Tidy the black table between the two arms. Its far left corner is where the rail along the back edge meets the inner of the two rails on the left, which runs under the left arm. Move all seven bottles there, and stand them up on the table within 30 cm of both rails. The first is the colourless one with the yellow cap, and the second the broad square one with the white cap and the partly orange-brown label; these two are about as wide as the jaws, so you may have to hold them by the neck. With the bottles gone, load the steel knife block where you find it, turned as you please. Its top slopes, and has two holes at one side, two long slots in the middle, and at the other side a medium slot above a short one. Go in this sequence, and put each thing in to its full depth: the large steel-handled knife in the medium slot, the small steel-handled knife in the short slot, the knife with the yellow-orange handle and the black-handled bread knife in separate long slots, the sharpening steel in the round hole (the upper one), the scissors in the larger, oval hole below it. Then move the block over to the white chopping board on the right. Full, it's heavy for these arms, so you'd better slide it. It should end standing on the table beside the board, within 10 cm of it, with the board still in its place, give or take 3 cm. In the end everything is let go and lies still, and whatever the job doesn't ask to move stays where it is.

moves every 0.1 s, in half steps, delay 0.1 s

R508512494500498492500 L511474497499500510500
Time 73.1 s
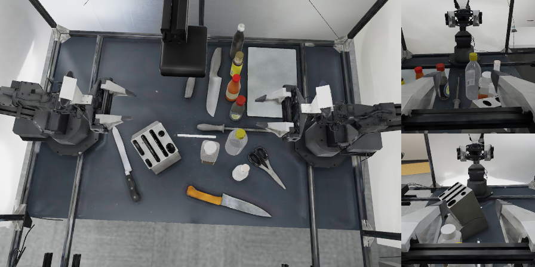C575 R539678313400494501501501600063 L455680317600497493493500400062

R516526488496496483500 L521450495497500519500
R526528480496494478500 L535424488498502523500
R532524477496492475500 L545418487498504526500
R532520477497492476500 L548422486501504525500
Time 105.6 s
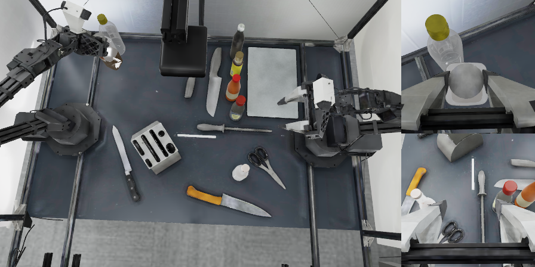C575 R556687314418558503504500600063 L415710391531570564590500457040

L492540503
L493538502
L493538502
L493536499
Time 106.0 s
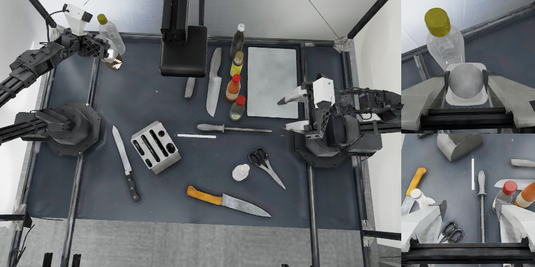C575 R556687314418558503504500600063 L415713391531570564590499457040

L493536499
L494532500
L494526500
L493522499
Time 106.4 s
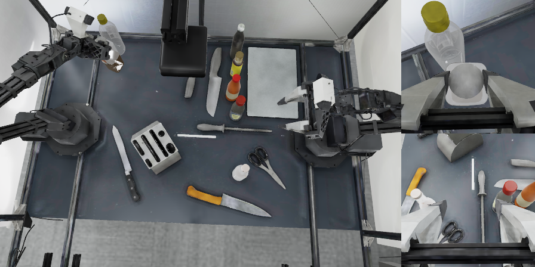C575 R556687314418558503504500600063 L415716391531570564590500457040

L493522499
L493520499
L493516499
L496508499
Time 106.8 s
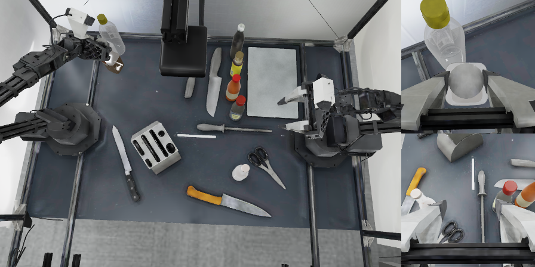C575 R556687314418558503504500600063 L414718391530571563591500458040

L497504500
hold
hold
hold
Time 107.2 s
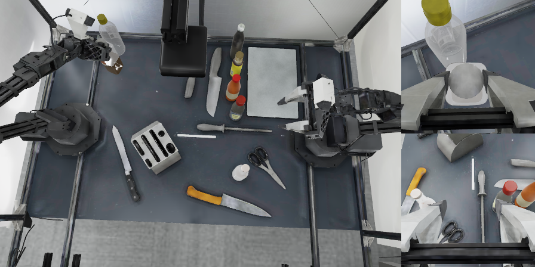C575 R556687314418558503504500600063 L414718391530572563591500458040

hold
L501500501500500500523
L501500501500500500523
L501500501500500500519
L499502499
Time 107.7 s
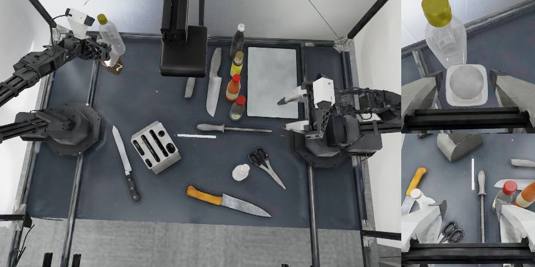C575 R556687314418558503504500600063 L414718391530571563591500458060

L500502497
hold
hold
hold
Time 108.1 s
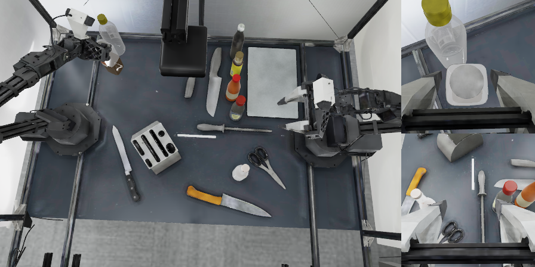C575 R556687314418558503504500600063 L414718391530572563591500458061

hold
L494478486
L489458471
L491436462501502499500
L498428460504504498500
L533450476504512498500
